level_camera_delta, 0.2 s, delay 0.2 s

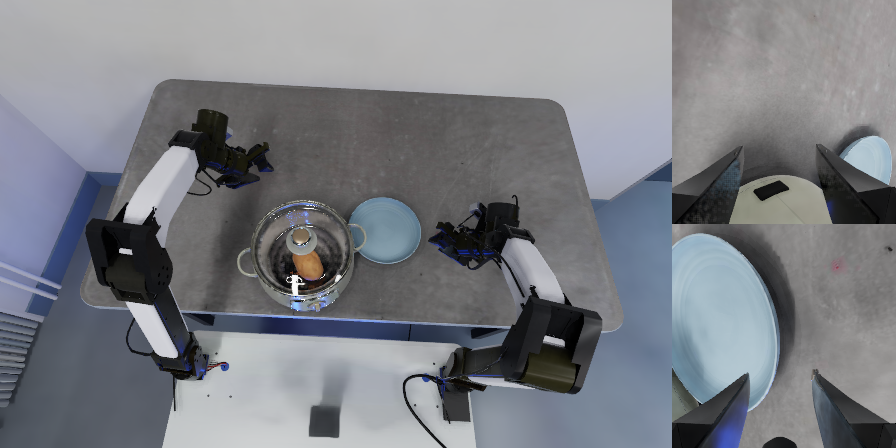R 269 825 324, -46 82 32, 74 56 -37, 37. L -166 753 482, 50 82 28, 79 -56 23, 45. Camera 902, 2 91 42, 100 -2 0

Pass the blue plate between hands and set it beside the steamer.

R497505499493497503495 L513509512489501500493
